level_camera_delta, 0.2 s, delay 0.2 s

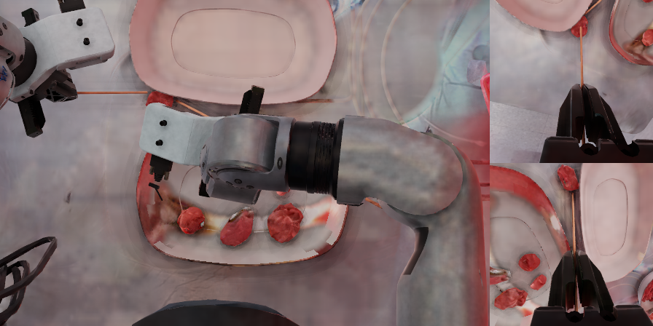R -23 772 125, -9 93 36, 26 -33 91, 2. L -189 731 156, 25 97 -6, 35 -15 -93, 2. Camera 851, 0 99 11, 100 0 0

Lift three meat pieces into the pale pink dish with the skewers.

R498500502501500500498 L489500504500500500498
